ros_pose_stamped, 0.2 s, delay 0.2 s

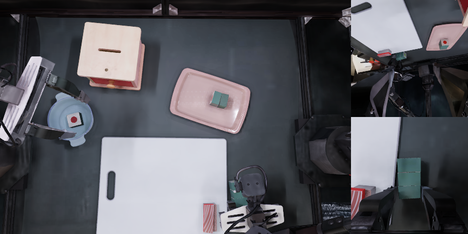R -141 -206 21, 18 1 -98, 10 -99 1, 37. L 73 174 235, -18 -58 -80, 95 -30 1, 59. Camera 2 -2 728, 14 -4 -99, -1 -100 4
right_pose: {position: {x: -0.1414, y: -0.2062, z: 0.0215}, orientation: {x: 0.994, y: 0.052, z: 0.092, w: 0.000}}
right_gripper: {position: 0.0365}
left_pose: {position: {x: 0.0729, y: 0.1737, z: 0.2350}, orientation: {x: 0.766, y: 0.559, z: -0.255, w: 0.191}}
left_gripper: {position: 0.0591}

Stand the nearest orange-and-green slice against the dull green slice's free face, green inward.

right_pose: {position: {x: -0.1412, y: -0.2042, z: 0.0258}, orientation: {x: 0.997, y: 0.046, z: -0.068, w: 0.009}}
right_gripper: {position: 0.0000}
left_pose: {position: {x: 0.0726, y: 0.1737, z: 0.2350}, orientation: {x: 0.766, y: 0.558, z: -0.255, w: 0.191}}
left_gripper: {position: 0.0596}
